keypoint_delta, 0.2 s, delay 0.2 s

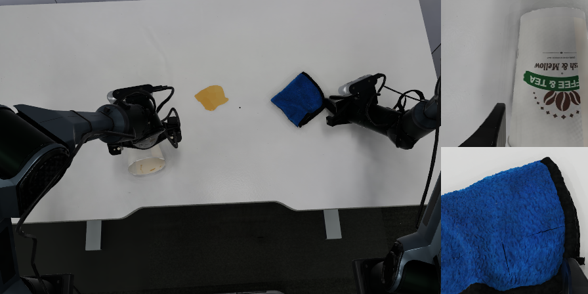R 273 924 417, -50 65 57, 84 20 50, 15. L -166 840 290, -16 97 18, 96 11 25, 98. Camera 942, 0 95 31, 100 0 0

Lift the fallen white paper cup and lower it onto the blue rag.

R498506497508509497501507492 L486568509503503499495500495
